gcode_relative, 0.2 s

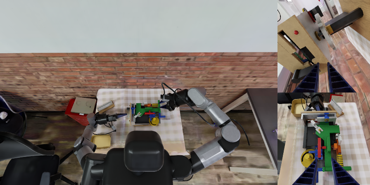R 393 -158 354, 1 70 -71, 100 0 2, 29. L 389 101 152, 15 -99 0, 47 7 -88, 18. Camera 25 -4 1296, 45 0 -89, -1 -100 0

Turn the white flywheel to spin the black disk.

T1 G91 G1 X0.0 Y0.0 Z0.0 A0.0 B0.0 C0.0 S30.2
T2 G91 G1 X-1.7 Y-7.1 Z-9.2 A-1.3 B7.4 C1.2 S17.2
